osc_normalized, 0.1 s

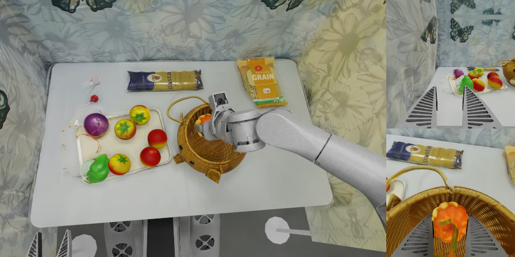R 600 -180 61, 40 7 -91, 19 -98 0, 77. L 280 263 134, 98 0 -17, 0 -100 0, 61. Camera 297 -37 829, 35 -11 -93, -8 -99 9

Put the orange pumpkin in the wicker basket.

[0.004, 0.002, -0.008, 0.000, 0.000, 0.000, -0.09, 0.000, 0.000, 0.000, 0.000, 0.000, 0.000, -0.01]
